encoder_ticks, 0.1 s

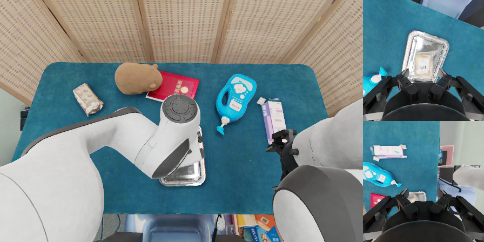R joints 0 -40 1 -153 1 112 46, 327 -242 307, -2 0 -100, -100 0 2, 85. L joints -6 7 -25 -139 5 146 80, 416 -9 123, 0 0 -100, -33 94 0, 85. Camera 263 -15 760, 38 1 -93, 3 -100 0
2049,1589,2058,302,2054,3322,2567,85,1978,2132,1761,465,2108,3706,2959,85

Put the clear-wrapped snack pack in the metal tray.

done
